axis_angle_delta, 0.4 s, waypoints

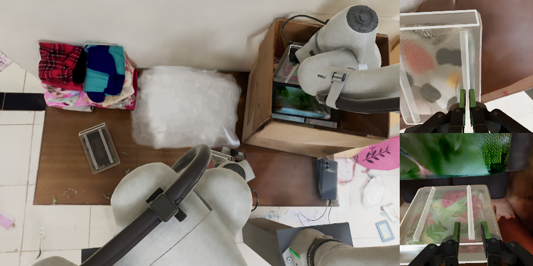R 610 -342 274, 18 -4 -98, 23 97 0, 36. L 240 -58 72, -2 -3 -100, -38 -93 4, 9. Camera 212 78 1129, 21 -7 -98, -9 -100 5

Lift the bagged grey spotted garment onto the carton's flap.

right position: -1.8 0.3 4.5; rotation: 0.23 0.31 -0.92 1.2; gripper: 3.6
left position: 3.4 2.7 9.5; rotation: -0.30 -0.73 -0.62 5.4; gripper: 0.0
